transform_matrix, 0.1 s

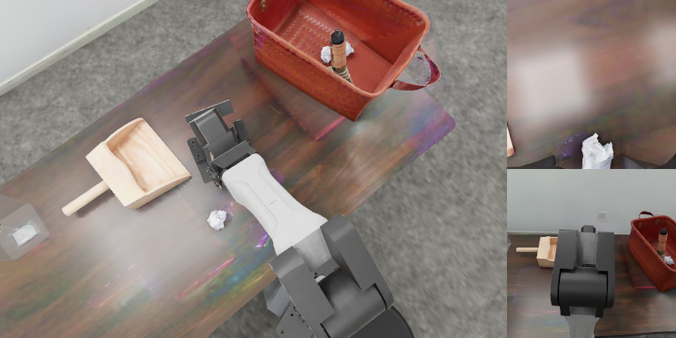R 147 321 19, 26 39 -88, 83 -56 0, 74. Camera 13 162 757, 21 13 -97, 55 -84 0
matrix: 0.494 0.829 0.263 0.147 0.730 -0.559 0.392 0.321 0.472 -0.001 -0.882 0.019; gripper: 0.074

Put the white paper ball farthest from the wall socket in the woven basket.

matrix: 0.490 0.832 0.258 0.148 0.731 -0.554 0.399 0.322 0.475 -0.007 -0.880 0.019; gripper: 0.073
